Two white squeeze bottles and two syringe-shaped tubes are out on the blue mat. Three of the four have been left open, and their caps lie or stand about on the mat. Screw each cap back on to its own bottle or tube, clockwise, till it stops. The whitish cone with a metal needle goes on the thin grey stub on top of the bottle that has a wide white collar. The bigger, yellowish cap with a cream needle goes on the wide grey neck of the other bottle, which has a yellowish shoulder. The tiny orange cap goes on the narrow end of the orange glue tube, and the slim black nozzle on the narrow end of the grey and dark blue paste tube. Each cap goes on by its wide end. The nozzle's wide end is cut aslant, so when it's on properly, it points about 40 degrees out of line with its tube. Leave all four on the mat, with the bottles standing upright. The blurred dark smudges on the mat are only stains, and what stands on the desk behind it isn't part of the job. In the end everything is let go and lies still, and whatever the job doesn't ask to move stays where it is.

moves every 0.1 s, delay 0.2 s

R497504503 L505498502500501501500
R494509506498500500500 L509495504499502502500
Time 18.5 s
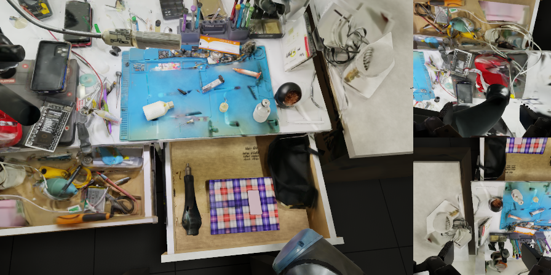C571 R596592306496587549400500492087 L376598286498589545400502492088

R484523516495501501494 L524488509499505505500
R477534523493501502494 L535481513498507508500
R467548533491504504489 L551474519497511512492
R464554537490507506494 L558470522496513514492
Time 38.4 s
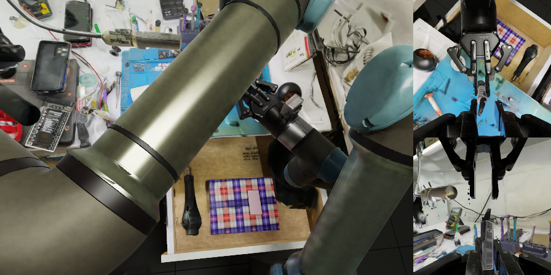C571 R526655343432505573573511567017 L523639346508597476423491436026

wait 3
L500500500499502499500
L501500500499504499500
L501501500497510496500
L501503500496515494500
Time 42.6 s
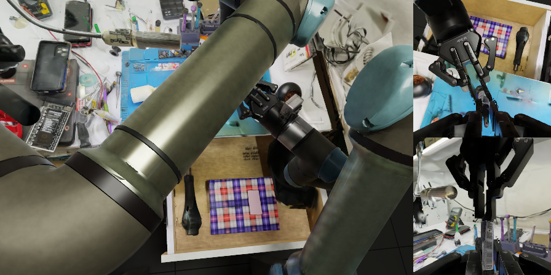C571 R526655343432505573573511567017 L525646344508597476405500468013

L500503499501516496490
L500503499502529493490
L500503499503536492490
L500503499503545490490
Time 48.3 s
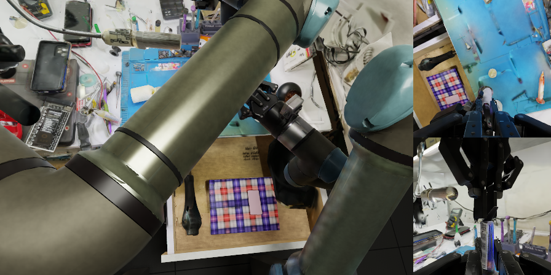C571 R526655342432505573573510567018 L525645344507597476536520591013

L499503499503547489490
L499503499503549489490
L499502499503543491490
L499503500502536492490
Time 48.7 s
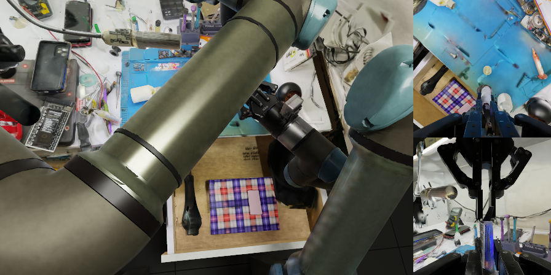C571 R526655342432505573573511567018 L525646344508597477578508562013

L499503500501521496490
L499503499500513498490
L499503499500504500490
L499503499
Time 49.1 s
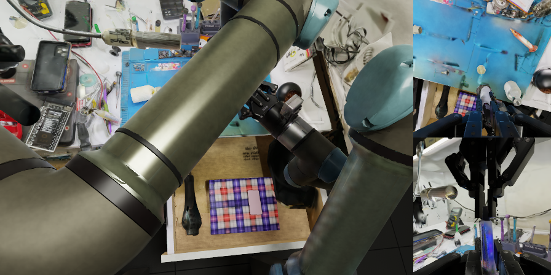C571 R526655342432505573573511567018 L525646344508597477594501534013

L499503499
L499502499
L499502499
L499502499
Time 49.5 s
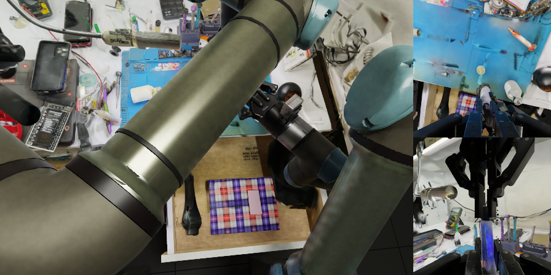C571 R526655342432505573573511567018 L525646344508597477595500532013

L499502499
L499502499
L499502499
L499502499
L499502499
L499502499
L499502499
L499502499
L499502499
L499502499
L499502499
L499502499
L499502499
L499502499
L499502499
L499502499
L499502499499500501514
L499502499
L498498500499500501510
L498494502
R499501502497500500490 L492487502500502499500
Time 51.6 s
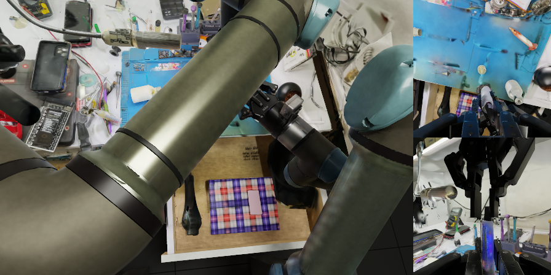C571 R526655343432505573573511567017 L525646344507597476595501532027

R499502505494499500490 L485483500501504498500
R496505511484498500490 L475487491504510495500
R494507516476498500490 L469493483507515492500
R493512521468498496490 L466507473514521488500
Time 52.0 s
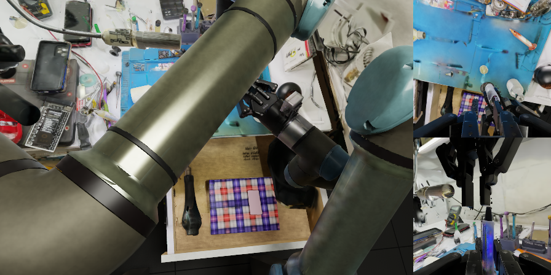C571 R525657345431515571573520566017 L519641343509597478597496524023

R493515524467499492490 L469515468518524486500
R493520523472496484490 L476527465523528485500
R493524522476495479490 L482534469526530485500
R494528519483490473490 L490544473530534487505
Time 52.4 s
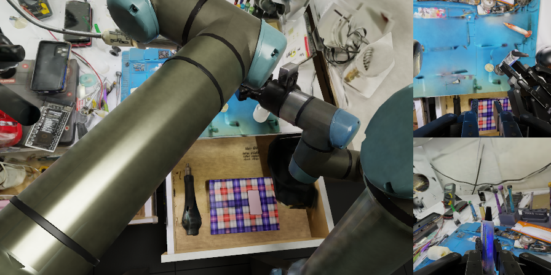C571 R523662353433543560574536557017 L509646333520598493598480496023

R495529518487487471490 L495548476532535489505
R493530516490481469490 L497551479535536492505
R492530515491479469490 L496552480536535494500
R488532512492476469490 L489548486533532495500
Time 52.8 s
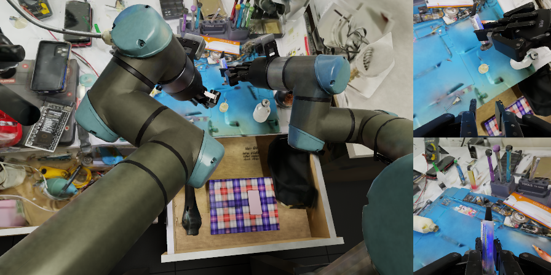C571 R522673359447575539575520563017 L506663324537591519582477447028

R487534510492474470490 L483546491528528495500
R485533507492473473490 L472538503519524492500
R486531505492475476490 L466534508514521490500
R489525502494482484490 L466524513508517490500
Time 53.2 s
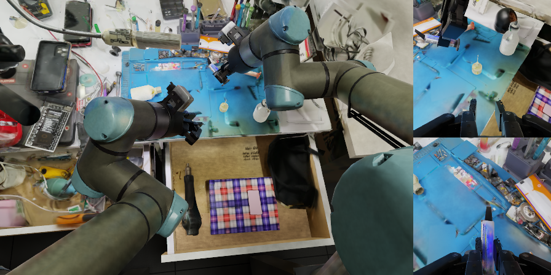C571 R518685363471594517556502583017 L501679320554577534555498417028

R492521502496488490490 L472519511506513491500
R496514501498494496490 L483511508503508495500
R497510501499497498490 L490508505501504497500
R499505499 L497503502
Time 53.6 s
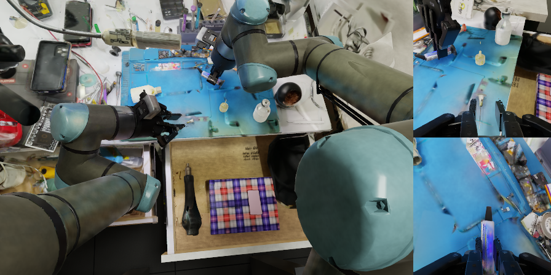C571 R515693364484598507540500591017 L490686325568567529539500408028

R499503499 L498502501
R499501499500500500514
R499500499500500500513
R500495499500500500520
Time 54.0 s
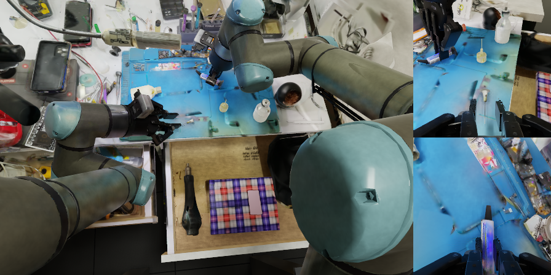C571 R515694364484599507540500592017 L489686325569567528538500408028

R500489499500500500512
R504477498501500501507
R506468497502501502500
R516462489504505507500
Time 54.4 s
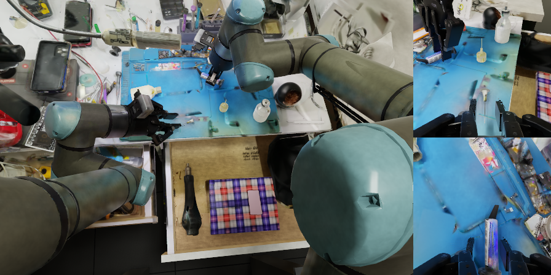C571 R515692364484599507540500592036 L489686325569567528538500408028

R522462483505509510500
R533464475508512516508
R537466471509514518507
R543470465510511521512
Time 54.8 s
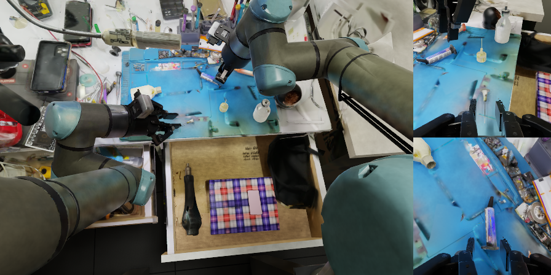C571 R522679358475596514548500588037 L489686325569567528538500408028

R544471465511509521505
R545477463512503522511
R544480463513501522505
R543491465513499521511
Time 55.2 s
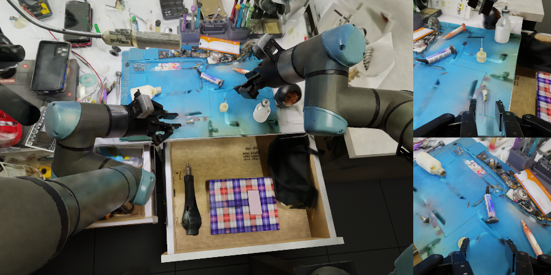C571 R538669345453583530558503581050 L489686325569567528538500408028

R541498468513500520505
R537516475514501517511
R533527480515501515505
R525533487513502511508
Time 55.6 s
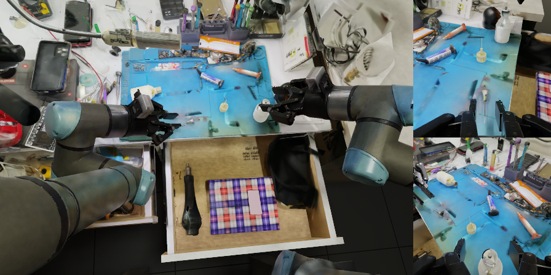C571 R553668333434563541557505582061 L489686325569567528538500408028

R520530490511502509500
R511520495506501505500
R507512497504501503500
R502503500
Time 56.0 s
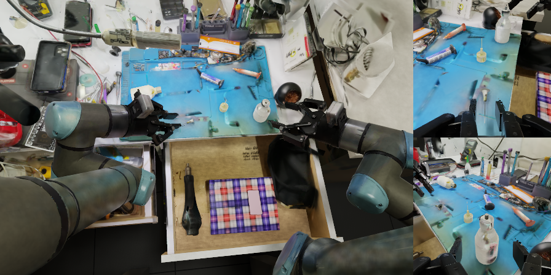C571 R561680329429548551558500581069 L489686325569567528538500408028

hold
hold
hold
R498500502 L502502501
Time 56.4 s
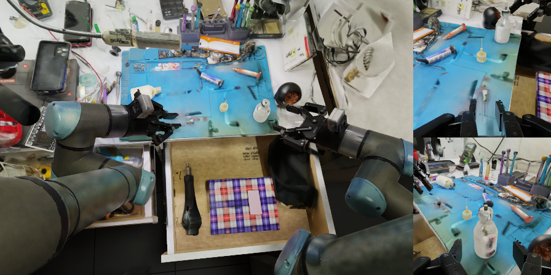C571 R561681329428547552558500581069 L489686325569567528538500408028

R496502504 L504503502
R489507508 L509508504
R484511511 L513511505
R479514514 L517516506
R478515515 L518517507
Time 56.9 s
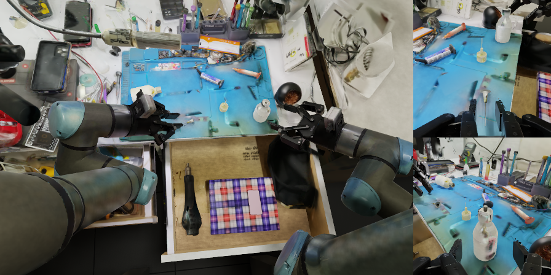C571 R558683331429547552558499581069 L492689326569567528538500408028

R481513513 L515515506
R485510510 L512511505
R493505505 L506505502
R496503503 L504503501
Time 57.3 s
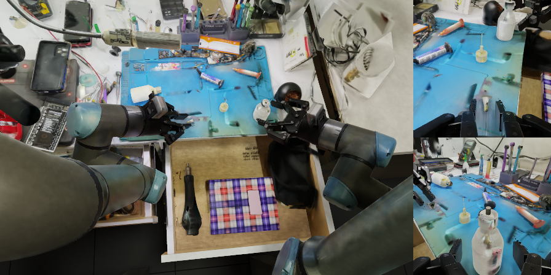C571 R551687336428547552558500581069 L497694328569567528538500408028

R499501501500500500460
R500501501500500500460
R500500500500500500460 L500499500500500500472
R500500500500500500460 L500499500500500500472
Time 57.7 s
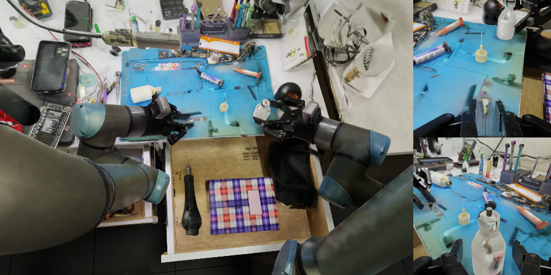C571 R550688336428547552558500581045 L498695328569567528538500408027

R500500500500500500462 L500499500500500500475
R500500500500500500464 L500499501501500500492
R500500500500500500464 L501496501500500500492
R500500500500500500464 L501493501500500500492
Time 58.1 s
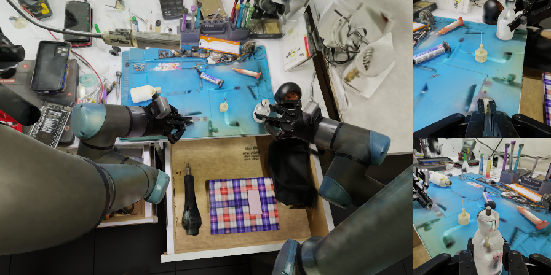C571 R550688336428547552558500581036 L498695328569567528538500408009

L504487500496496498492
L506482501493492497492
L514480501484483493492
L519481502478477491492
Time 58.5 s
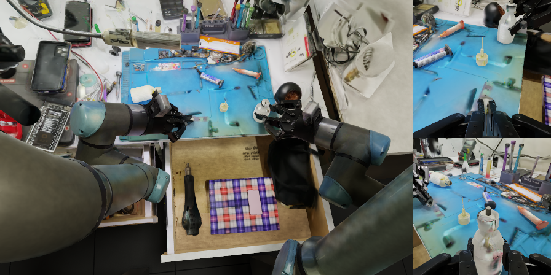C571 R550688336428547552558500581036 L499691329569567529542496409009

L526483503471469487492
L528484504469465486492
L530486505467463484492
L530486505467462483492
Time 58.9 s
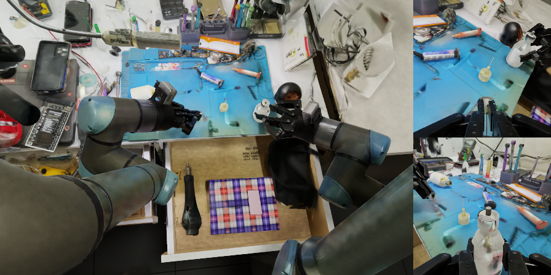C571 R550688336428547552558500581036 L507685330568567531566462435009

L530486505467463482492
L530486504467462482492
L530486504467463481492
L530486504466462481492
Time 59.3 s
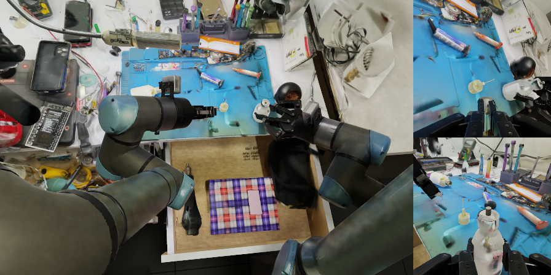C571 R550688336428547552558500581036 L518680331567566535572431493009

L530486504466462480492
L530486505466462480492
L529486504467462479492
L530486505467462478492
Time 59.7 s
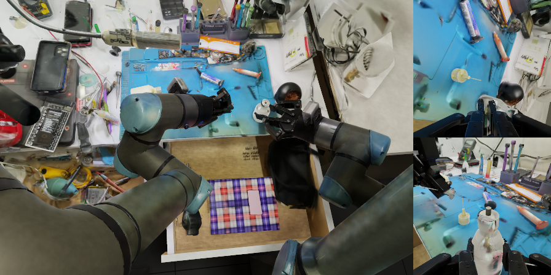C571 R550688336428547552558500581036 L529675333565566538543427553009

L530486504467462478492
L530487504467462477492
L529487503467463477492
L528487504468464477492
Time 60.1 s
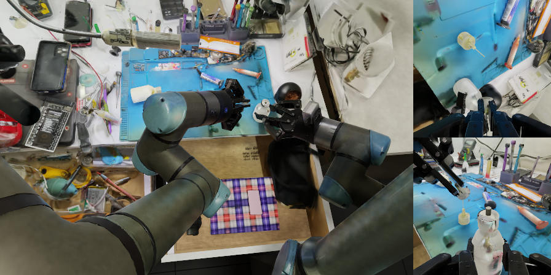C571 R550688336428547552558500581036 L539670334563565542490453587009

L524489504473470481492
L520491503478475484492
L512494501487485490492
L507496501493491494492
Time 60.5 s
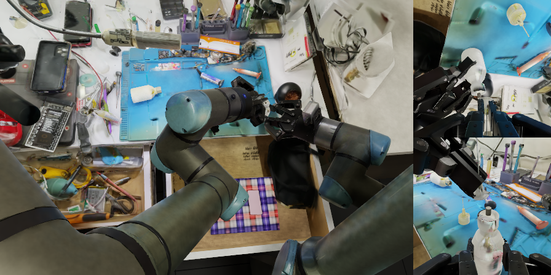C571 R550688336428547552558500581036 L548666336562564545448492585009

L502499500498497498492
hold
hold
hold
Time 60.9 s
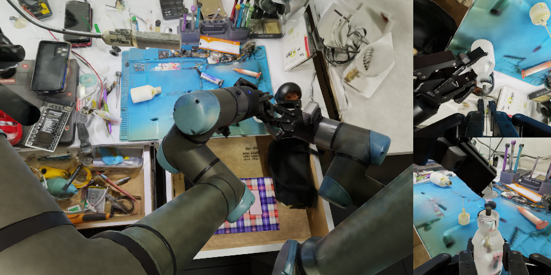C571 R550688336428547552558500581036 L550665336562563546441500580009

hold
L500502500
L500503500
L501507500
L501510499
L501512499
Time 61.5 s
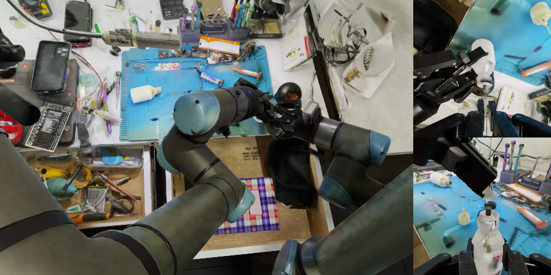C571 R550688336428547552558500581036 L550666336562563546441500580009

L500511499
L500509500
L500508500
L500506500
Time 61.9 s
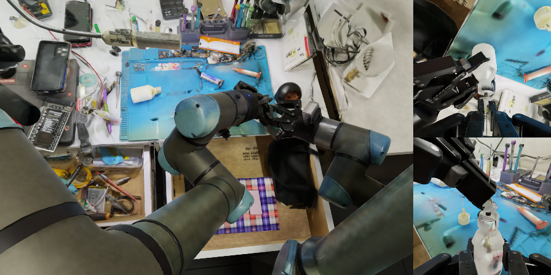C571 R550688336428547552558500581036 L550669336562563546441500581009

L500504500
hold
hold
hold
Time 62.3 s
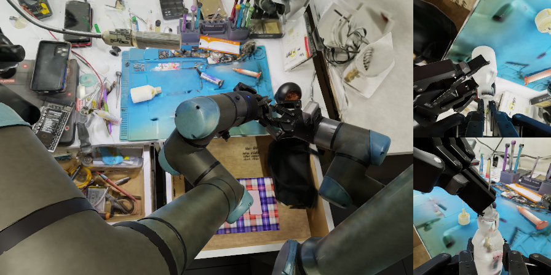C571 R550688336428547552558500581036 L550671336562563546441500580009

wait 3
L500500500500500501514
L500500500500500501510
L500500500498500503520
L500497501497500503509
L501498501493500509510
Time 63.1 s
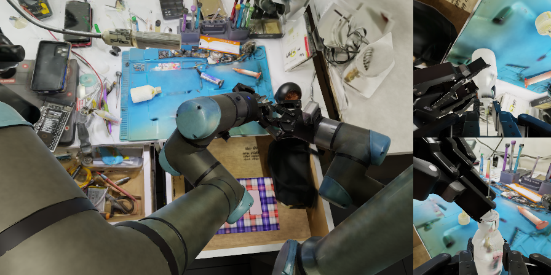C571 R550688336428547552558500581036 L550672335561565545441500580020

L501499501490500514500
L501498501486500520500
L500498501483500523500
L500498501482500525500
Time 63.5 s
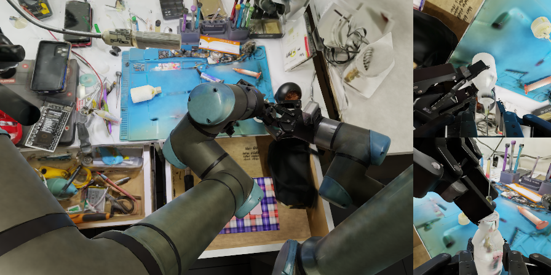C571 R550688336428547552558500581036 L550672336547581534440500580029

L501499501481500525500
L501500500482500524500
L500503500482500524500
L500503500486501520500
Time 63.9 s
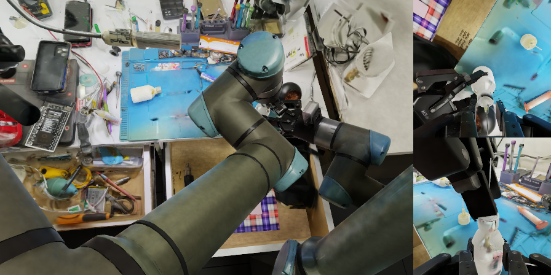C571 R550688336428547552558500581036 L551672336522596516440501580029

L500502500489501516500
L500502500494500509500
L500501500496500505500
hold
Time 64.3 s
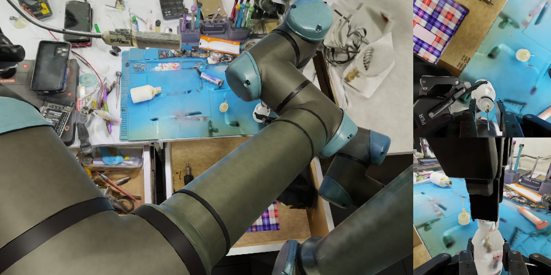C571 R550688336428547552558500581036 L551672336501600501441500581029

hold
hold
hold
L499501500
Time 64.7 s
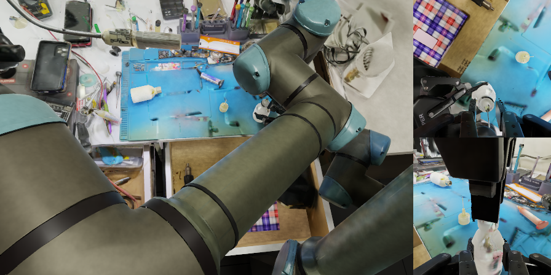C571 R550688336428547552558500581036 L551672336500600500441500581029

L498502499
L499502499500500500471
L499501500500500500471
L500498501500500500473
L500499500500500500488
L500500500500500500488
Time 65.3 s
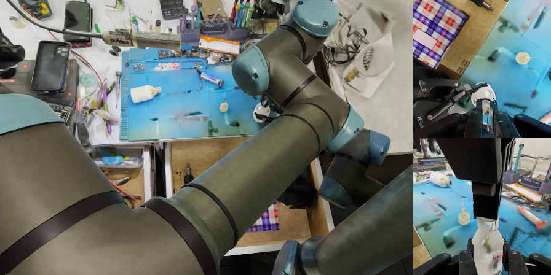C571 R550688336428547552558500581036 L550673336500600500441500581012

L500501500500500500489
L500501499500501500490
L500502499500503500490
L500502499500512500490
